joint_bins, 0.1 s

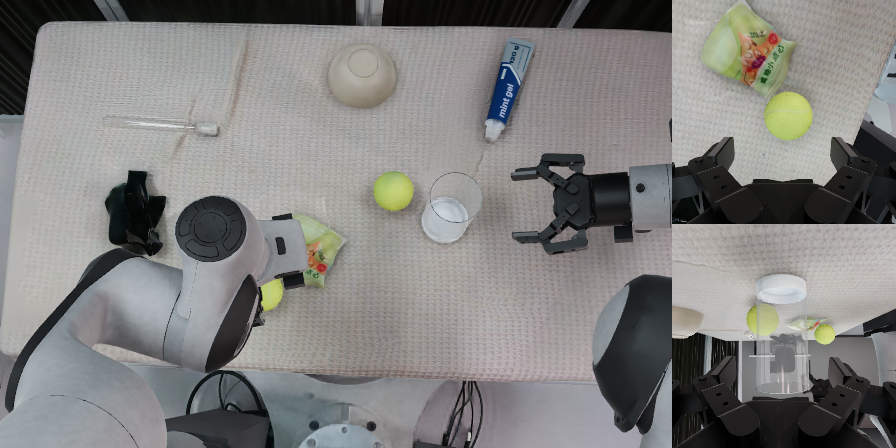R joints 3 30 -22 -122 64 91 -21, 473 -197 120, -11 91 -40, -99 -11 2, 85. L joints -2 -20 -15 -171 -10 151 17, 305 173 120, 0 1 -100, -94 -34 0, 85. Camera 177 28 1090, 23 4 -97, 15 -99 0

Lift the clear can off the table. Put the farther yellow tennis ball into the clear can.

127 130 129 129 128 127 128 255 128 129 128 128 128 128 128 255
